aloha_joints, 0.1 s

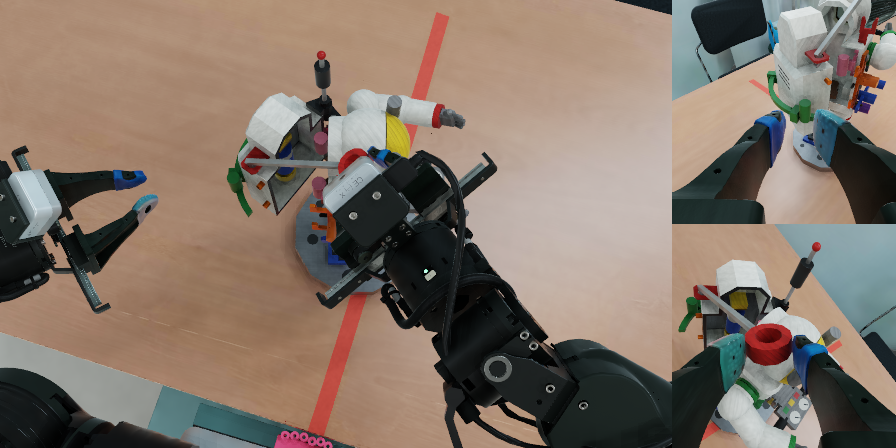R joints 56 50 -68 134 43 -19 -45, 285 7 353, 66 63 -41, 75 -56 35, 28. L joints 56 -56 -29 110 -36 -34 -23, 237 201 286, 73 -66 -16, -68 -73 -8, 16. Camera 60 -38 912, 30 9 -95, 28 -96 0
[0.974, -0.974, -0.499, 1.916, -0.627, -0.598, -0.398, 0.17, 0.986, 0.865, -1.184, 2.347, 0.752, -0.339, -0.786, 0.29]

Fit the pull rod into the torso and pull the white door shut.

[0.974, -0.974, -0.499, 1.916, -0.627, -0.598, -0.398, 0.17, 0.896, 0.914, -1.162, 2.338, 0.747, -0.328, -0.666, 0.00]
